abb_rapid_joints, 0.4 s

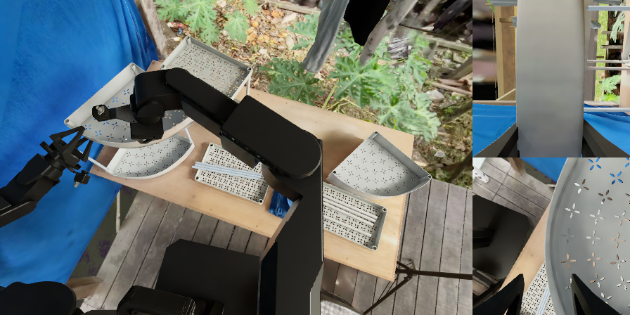R joints -93 -8 90 -58 -95 47 69, 416 201 423, -16 37 -92, 92 39 0, 43. L joints 37 -87 -79 104 -15 40 4, 402 383 366, 89 -45 1, 1 -1 -100, 48. Camera 191 -90 1026, 33 8 -94, 21 -98 -1
T_ROB_R: MoveAbsJ [-93.5,-7.7,89.6,-58.5,-94.9,47.0,68.9], vmax, fine, tool0;
T_ROB_R: g_MoveTo 43.5;
T_ROB_L: MoveAbsJ [36.7,-86.6,-79.1,104.3,-15.4,40.3,3.9], vmax, fine, tool0;
T_ROB_L: g_MoveTo 47.9;

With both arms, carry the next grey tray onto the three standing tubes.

T_ROB_R: MoveAbsJ [-89.2,8.9,84.3,-78.2,-87.4,34.4,56.8], vmax, fine, tool0;
T_ROB_R: g_MoveTo 66.3;
T_ROB_L: MoveAbsJ [34.9,-87.9,-80.4,104.3,-16.0,43.0,0.7], vmax, fine, tool0;
T_ROB_L: g_MoveTo 4.5;
